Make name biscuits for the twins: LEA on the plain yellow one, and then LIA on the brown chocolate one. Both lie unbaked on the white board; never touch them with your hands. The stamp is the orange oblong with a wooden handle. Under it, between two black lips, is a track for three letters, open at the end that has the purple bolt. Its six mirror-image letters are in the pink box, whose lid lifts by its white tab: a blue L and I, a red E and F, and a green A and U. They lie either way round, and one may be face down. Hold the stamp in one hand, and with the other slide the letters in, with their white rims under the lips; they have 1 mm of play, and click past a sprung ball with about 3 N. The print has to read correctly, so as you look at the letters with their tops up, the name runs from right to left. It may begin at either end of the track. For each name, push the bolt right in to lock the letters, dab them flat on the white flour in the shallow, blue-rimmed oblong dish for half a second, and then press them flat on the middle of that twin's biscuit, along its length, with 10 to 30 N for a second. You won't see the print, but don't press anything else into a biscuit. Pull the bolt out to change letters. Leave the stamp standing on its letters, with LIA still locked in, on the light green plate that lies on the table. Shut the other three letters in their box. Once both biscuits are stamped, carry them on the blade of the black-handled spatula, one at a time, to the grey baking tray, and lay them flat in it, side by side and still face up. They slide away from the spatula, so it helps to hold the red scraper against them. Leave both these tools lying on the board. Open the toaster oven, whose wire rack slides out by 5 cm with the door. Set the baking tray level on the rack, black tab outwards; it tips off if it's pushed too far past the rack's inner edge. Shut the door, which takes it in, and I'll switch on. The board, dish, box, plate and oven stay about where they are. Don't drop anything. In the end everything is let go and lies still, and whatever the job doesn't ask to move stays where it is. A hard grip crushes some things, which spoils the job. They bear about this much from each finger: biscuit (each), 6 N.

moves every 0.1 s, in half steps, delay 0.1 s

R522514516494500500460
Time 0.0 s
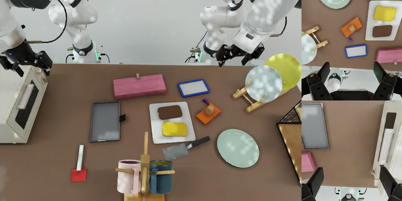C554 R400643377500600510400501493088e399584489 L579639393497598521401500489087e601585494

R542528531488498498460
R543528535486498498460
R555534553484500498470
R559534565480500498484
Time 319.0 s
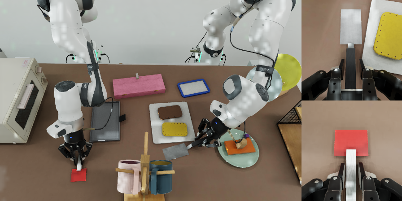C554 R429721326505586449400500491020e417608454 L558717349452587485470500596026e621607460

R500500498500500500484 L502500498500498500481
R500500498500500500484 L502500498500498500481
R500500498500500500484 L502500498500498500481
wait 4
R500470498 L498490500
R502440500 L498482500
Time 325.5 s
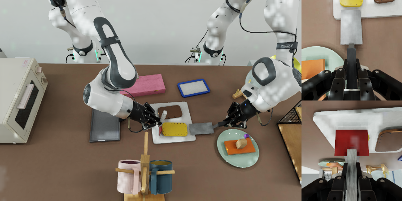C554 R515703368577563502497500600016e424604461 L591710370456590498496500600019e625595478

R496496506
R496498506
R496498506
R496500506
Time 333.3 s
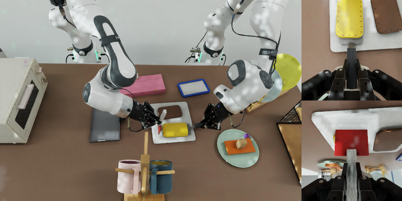C554 R512699368576564504496499600016e423602463 L564713369456590497495501600019e619596473

R436406497 L468446503500500510490
R430428499498500498490 L444452503498502508490
R436450499 L432468503
R434466499500498498490 L416482503498498504490
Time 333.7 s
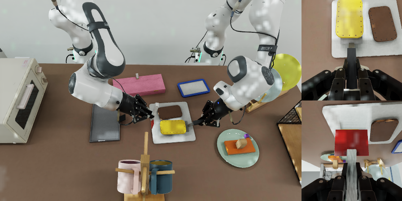C554 R503688368577564504496499600016e418597467 L558706370452588497495501600019e618594475

R432474497 L408492503
R434478495496496498490 L410496497498494502490
R430476493494494498490 L406498496498494502490
R430476495494494498490 L404500494498494500490
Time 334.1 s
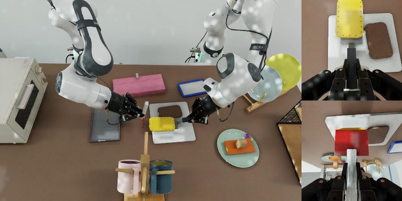C554 R493687368576564506495497600016e414595469 L545705372452588497494500600019e614594474

R434474495494494498490 L412502491496494500490
R432474495494494498490 L410504489496494500490
R430474493494494498490 L410506485496494500490
R434474493494494498490 L414506483
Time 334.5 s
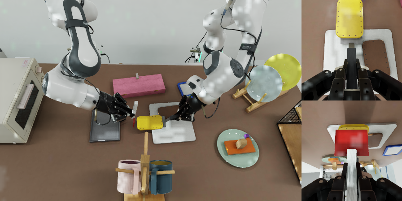C554 R484687368576564507493497600015e412595469 L533704374452588496491500600019e610594473

R432474493494494498490 L408506481498496502490
R430474493494494498490 L402506478498496502490
R434474493494496498490 L404508474
R432474491494496496490 L396512474498496504490
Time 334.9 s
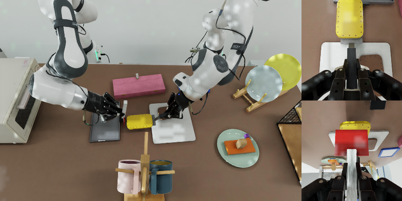C554 R473686368576565509490497599015e409594469 L521703376454589494489500599019e605595472

R430474491494496496490 L394514472498496506490
R434474493494494498490 L396516472500496506490
R432474491492494498490 L394518472500496506490
R432474489492494498490 L392518472500496506490
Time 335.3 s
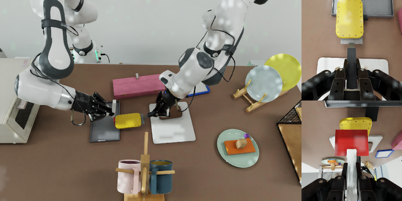C554 R463685368576564511489496599015e406594469 L507703377455589493486501599019e600597469

R434474487492494498490 L394520472500496504490
R432474487494494498490 L396522472500496502490
R434472483494494498490 L402524472500496500490
R440472481492494498490 L412526471
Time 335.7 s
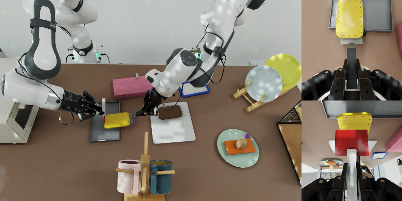C554 R451684369576564513486496599015e403593469 L493702378456589492484501599019e594600466

R454474477492496498490 L430526471500498500490
R462476477492496500490 L450530469500498496490
R468478477492496500490 L466530469502498494490
R472478478492494500490 L476532472502500492490
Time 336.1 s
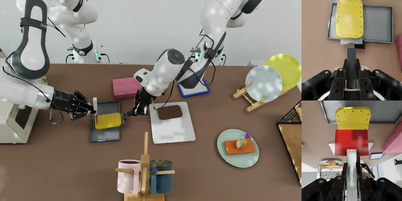C554 R445683369576564513486497599015e401593469 L485703377457590491482502598019e589602464

R474480478492494498490 L478530474502500494490
R474480478494496498490 L480530474502500494490
R476482476494496500490 L480532476502500494490
R482484476494496500490 L478536476504502490490
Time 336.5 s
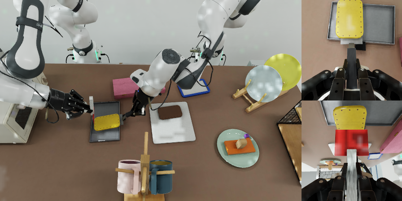C554 R442683369576563514485497599015e401593469 L484703377460591491482502598019e587603463

R488486474492496500490 L476538476504502486490
R494486474492496500490 L476538476504502488490
R496488474492496500490 L478536474502500492490
R496488474494496500490 L484534474
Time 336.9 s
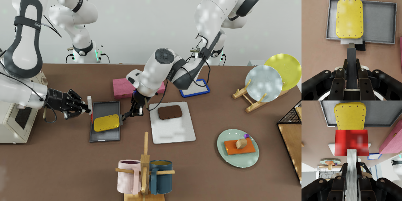C554 R440682369576564514484497599015e400593469 L482703377465593493483501599019e584605463

R496488474494496500490 L490534474
R496490476 L494534476
R496496482 L494532478
R498500490 L490530480
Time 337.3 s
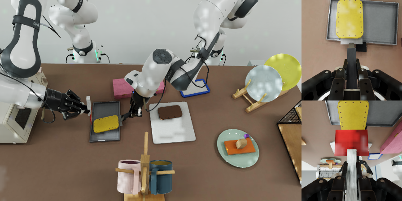C554 R440680367576564513483499599015e400594468 L482704376466594492483502598019e584606462

R500504496 L490526486
L492520494
L494510498
R502496504
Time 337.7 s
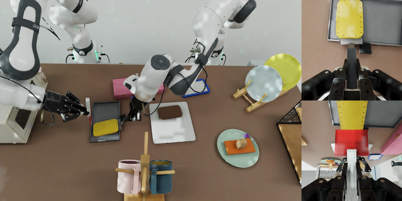C554 R440681366576564514482500598015e400595466 L481708373466594493483501598019e583609459

R502496504 L502492504
R502496504 L504490504
R502496504 L506492506
R502496504 L506494506
